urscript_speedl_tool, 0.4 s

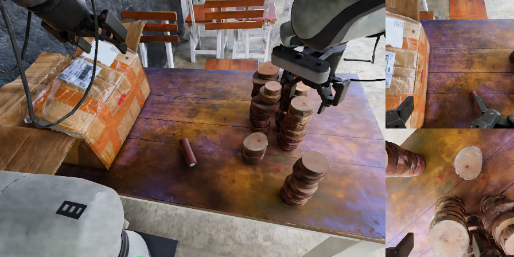R 250 417 416, 3 100 -2, -61 3 80, 83. L -219 232 449, 12 88 45, 98 -2 -22, 88. Camera 617, -8 76 65, 99 11 0

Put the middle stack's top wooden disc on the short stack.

speedl(in_tool([0.000, 0.000, 0.001, 0.00, 0.00, 0.00]), a=5) # right
rq_move(140) # right
speedl(in_tool([0.000, 0.000, 0.000, 0.00, 0.00, 0.00]), a=5) # left
rq_move(0) # left
